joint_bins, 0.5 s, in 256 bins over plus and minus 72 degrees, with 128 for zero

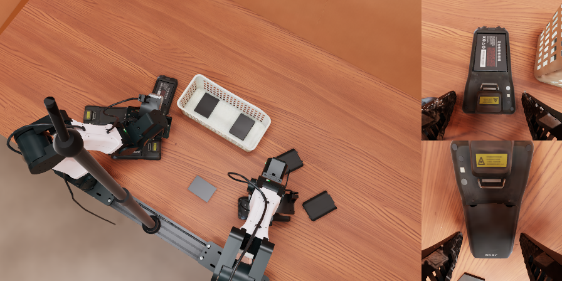R joints 9 81 36 -46 0 68, 190 -221 33, -1 0 -100, -87 -50 1, 71. L joints -29 81 17 10 -30 -34, 275 193 31, 68 19 -71, 27 -96 0, 89. Camera -54 -205 1394, 24 15 -96, 52 -85 0

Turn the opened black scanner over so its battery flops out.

128 128 128 128 128 128 189 128 135 126 138 128 128 233
